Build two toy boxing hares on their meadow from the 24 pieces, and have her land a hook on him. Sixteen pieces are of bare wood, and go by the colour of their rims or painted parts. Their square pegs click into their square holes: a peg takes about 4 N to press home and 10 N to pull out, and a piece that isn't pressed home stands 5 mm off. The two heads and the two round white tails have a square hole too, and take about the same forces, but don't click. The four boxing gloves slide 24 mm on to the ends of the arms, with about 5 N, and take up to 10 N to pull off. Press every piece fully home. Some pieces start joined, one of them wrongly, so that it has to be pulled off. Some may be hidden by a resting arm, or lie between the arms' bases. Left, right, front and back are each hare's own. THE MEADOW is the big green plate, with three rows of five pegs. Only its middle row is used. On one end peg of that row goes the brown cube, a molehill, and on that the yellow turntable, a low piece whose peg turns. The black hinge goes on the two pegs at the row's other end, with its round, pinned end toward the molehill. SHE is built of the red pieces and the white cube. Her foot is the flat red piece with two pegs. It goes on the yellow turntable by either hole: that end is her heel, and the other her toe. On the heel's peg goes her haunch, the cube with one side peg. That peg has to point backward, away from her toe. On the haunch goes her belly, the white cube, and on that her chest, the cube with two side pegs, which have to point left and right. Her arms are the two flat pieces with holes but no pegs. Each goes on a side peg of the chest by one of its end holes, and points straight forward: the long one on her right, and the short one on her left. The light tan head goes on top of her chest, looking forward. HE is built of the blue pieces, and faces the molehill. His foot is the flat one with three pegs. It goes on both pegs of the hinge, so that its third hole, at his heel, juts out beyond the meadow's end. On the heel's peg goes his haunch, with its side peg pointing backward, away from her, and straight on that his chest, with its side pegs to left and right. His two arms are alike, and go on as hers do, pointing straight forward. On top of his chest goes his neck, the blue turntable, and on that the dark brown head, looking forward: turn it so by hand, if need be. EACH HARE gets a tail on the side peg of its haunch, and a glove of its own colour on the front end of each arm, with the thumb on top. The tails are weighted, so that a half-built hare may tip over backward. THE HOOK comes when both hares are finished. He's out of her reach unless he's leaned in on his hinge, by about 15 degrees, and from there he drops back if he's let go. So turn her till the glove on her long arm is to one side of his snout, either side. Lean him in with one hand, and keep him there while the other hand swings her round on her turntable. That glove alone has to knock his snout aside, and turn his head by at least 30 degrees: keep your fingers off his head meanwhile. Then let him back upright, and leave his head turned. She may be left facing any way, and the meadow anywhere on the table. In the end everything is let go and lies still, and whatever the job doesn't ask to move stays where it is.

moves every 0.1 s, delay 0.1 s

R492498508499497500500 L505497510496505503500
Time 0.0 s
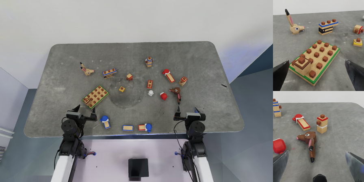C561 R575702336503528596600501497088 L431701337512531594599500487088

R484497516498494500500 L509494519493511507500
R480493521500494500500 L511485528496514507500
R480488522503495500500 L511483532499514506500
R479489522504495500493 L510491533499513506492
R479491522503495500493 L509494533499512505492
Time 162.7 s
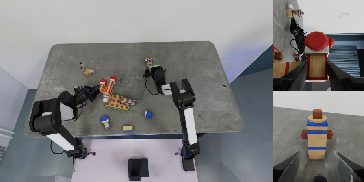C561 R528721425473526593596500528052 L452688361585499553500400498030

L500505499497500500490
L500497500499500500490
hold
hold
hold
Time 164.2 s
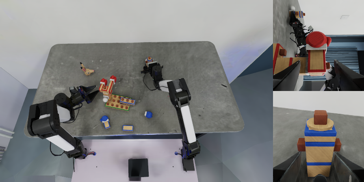C561 R524724435472526592596500529047 L445688358584499554500400500053

R501500501500500500460 L478511500491499503500
R501499501500500500470 L485513494488501506500
R501499501500500500470 L492513483487504509500
R501500501500500500470 L505512475494509512500
L516514472500513513500
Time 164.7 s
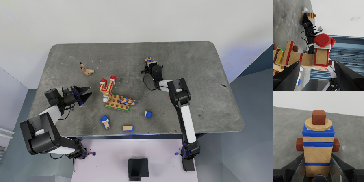C561 R525724435472526592596500529031 L437690356585514551510401511053

R501489500 L519512476506515514500
R501479500 L517510480509515514500
R500466496 L516508481510515512500
R499456493502499501490 L516506482510516511500
R498467494 L511504487506511507500
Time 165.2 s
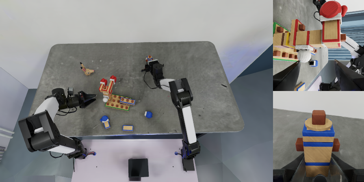C561 R525720434473529592596500529031 L445693347590527535529404499053

R496483485502497500490 L511503487506511507500
R495495475500496500490 L513503485507514509500
R493492471502495500490 L516503482509516510500
R492486471504495501490 L516504481509517510500
R493486471504495501490 L515504482509516510500
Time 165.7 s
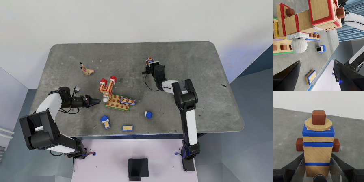C561 R525714425470530590595500532031 L451694341591536519540411478053

R494488471504495501490 L514505483509516511500
R494489472504495501490 L514505484509515511500
R494489472504495501490 L513506485509515511500
R494488471504495501490 L513506485510515512500
R494488471504495501490 L513507485510515512500
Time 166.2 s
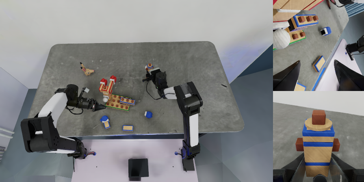C561 R524714409463530588592500539031 L460697333586552501546426451053

R493488471504495501490 L512507486509515512500
R493489471504495501490 L512508486509515512500
R494490470504496501490 L512508486509515511500
R495490470503496501490 L512507487510515511500
R495489471503495501490 L512508487510515512500
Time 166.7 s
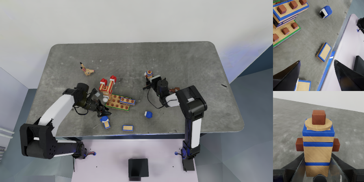C561 R522713394457530585589500545031 L466700326573568491543444429053

R495489471504495502490 L512508488510515512500
R494490470504495502490 L511509489510514512500
R494491470504495501490 L511510489510514511500
R495494474504496501490 L511511489510514511500
R496499476503496501490 L511513489510514512500
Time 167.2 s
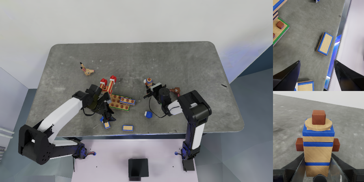C561 R521713380451529582586500551031 L473704320556582487531465412053

R497504485503498502490 L511516489510514512500
R497506493503498502490 L511518489510514512500
R498506498503499501490 L509517490508512511500
R499505499503499501490 L508515492508510510500
R499504500503500501490 L507514492507509509500
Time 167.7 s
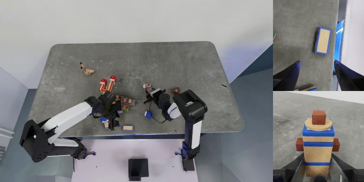C561 R520719375449529581585501553031 L479710315539592491513484402053

R499503500503500501490 L506512493506508507500
R499502500503500501490 L504510494505506506500
R499499501503500501490 L502508495504504505500
R499498501503500502490 L502507496503504504500
R499499500503500501490 L502507496503504504500
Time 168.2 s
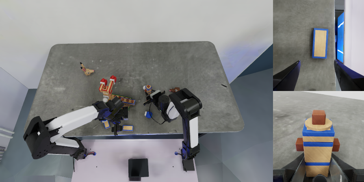C561 R520724375449528581585500553031 L483714312530595496502495400053

R499500500 L501506496502503503500
L501505496502502503500
L501506495502503504500
L500506496502503504500
L499504498
